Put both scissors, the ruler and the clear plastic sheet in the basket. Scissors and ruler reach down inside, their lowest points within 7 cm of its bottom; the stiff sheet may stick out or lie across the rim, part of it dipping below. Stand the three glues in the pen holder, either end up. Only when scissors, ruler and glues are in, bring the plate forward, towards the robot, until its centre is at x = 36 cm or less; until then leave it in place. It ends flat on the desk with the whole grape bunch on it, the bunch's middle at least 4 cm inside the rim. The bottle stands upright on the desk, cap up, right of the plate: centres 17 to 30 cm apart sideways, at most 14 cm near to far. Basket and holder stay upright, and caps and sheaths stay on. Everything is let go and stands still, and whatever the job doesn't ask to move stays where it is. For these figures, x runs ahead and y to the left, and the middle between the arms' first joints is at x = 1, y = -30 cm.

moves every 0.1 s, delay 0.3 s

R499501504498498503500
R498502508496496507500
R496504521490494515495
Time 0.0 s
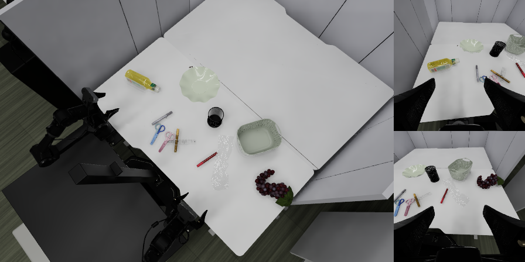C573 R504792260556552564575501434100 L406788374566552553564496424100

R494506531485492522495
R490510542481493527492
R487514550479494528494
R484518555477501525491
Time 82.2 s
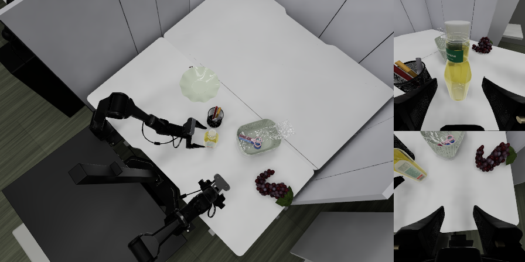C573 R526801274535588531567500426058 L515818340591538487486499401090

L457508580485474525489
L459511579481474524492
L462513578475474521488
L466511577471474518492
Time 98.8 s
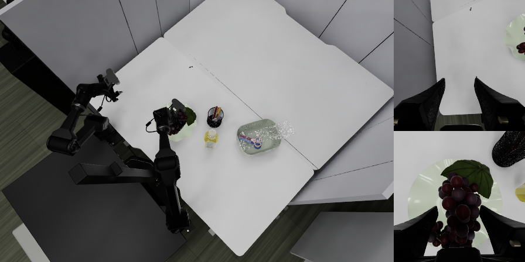C573 R477833366524594525576498435085 L406804401531583547555525420059

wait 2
R498493498
R496487496
R492468490
R487449485
R489442466499500499500
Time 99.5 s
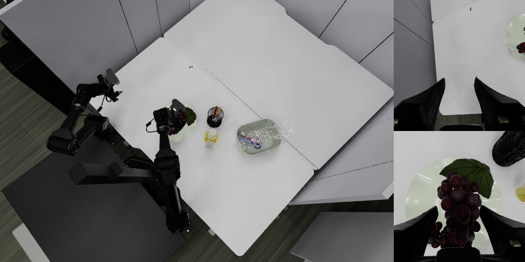C573 R477834366524594524576498435085 L406804401531583547555525420059

R488444450498499500500
R491455440
R495464438
R497473446
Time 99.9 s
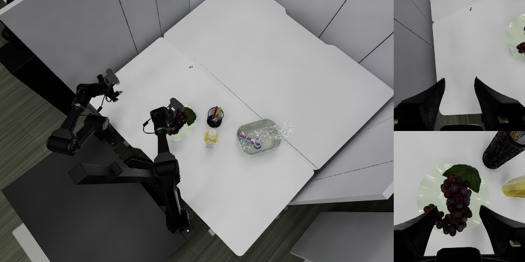C573 R475820360525594525575498434085 L406804401531583547555525420059

R498478454500500500500
R499485468
R499489477
R498493488
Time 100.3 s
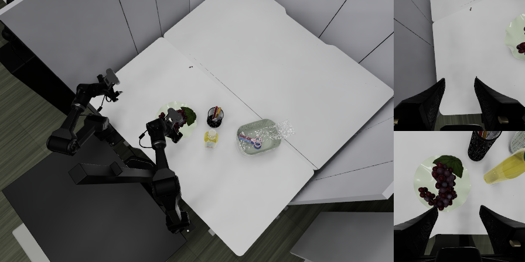C573 R475808342524594524576497435085 L406804401531583547555525420059

R498495493
R498496496
R498497496
R497497496
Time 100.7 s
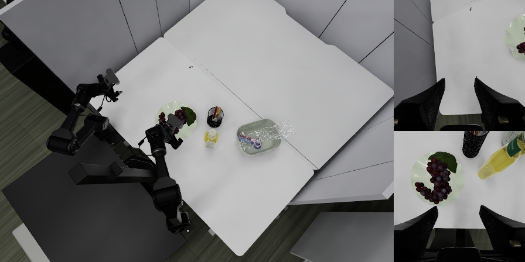C573 R475805336524594525575498434085 L406804401531583547555525420059

R497497496
R498497497
R499498498
R500499499
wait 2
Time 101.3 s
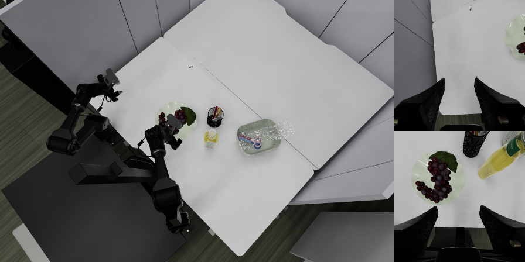C573 R475804335524594525576498435085 L406804401531583547555525420059

hold
hold
hold
hold
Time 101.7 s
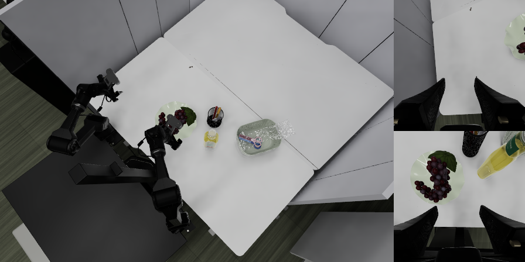C573 R475804334524594524576497435085 L406804401531583547555525420059

hold
hold
hold
hold
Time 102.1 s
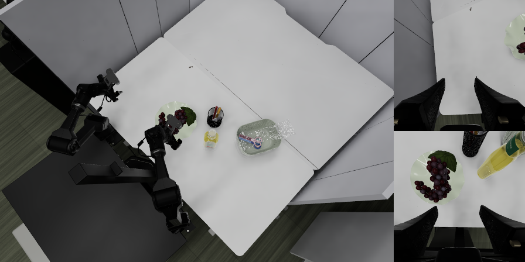C573 R475804334524594524576497435085 L406804401531583547555525420059

hold
hold
hold
hold
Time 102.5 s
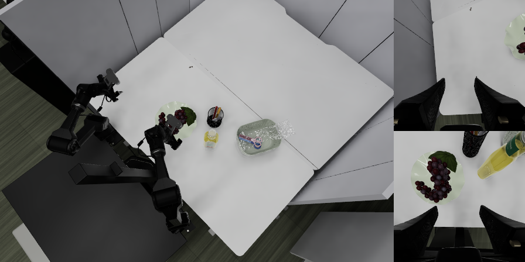C573 R475804335524594524576497435085 L406804401531583547555525420059

done
